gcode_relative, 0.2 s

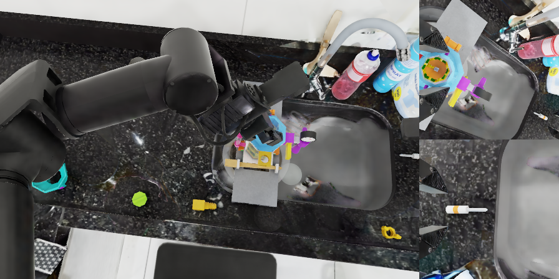R 461 -530 62, 1 -25 -97, 100 5 -1, 48. L 429 -63 205, 24 -44 -87, -87 -49 1, 50. Camera 160 48 884, 31 4 -95, 12 -99 0

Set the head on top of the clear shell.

T1 G91 G1 X0.0 Y0.0 Z0.0 A0.0 B0.0 C0.0 S48.1
T2 G91 G1 X0.1 Y0.4 Z-1.6 A0.0 B0.0 C0.0 S34.9
